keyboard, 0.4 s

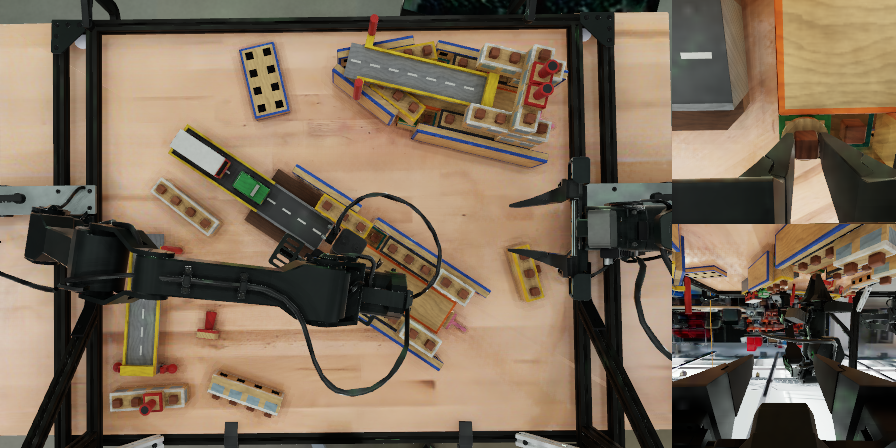R 245 643 7, -94 34 1, -1 1 -100, 54. L -15 789 -70, 1 100 0, 84 -1 -55, 13. Camera 851, 0 100 2, 100 0 0

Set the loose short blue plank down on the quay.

L> a1 f2 j1 z23
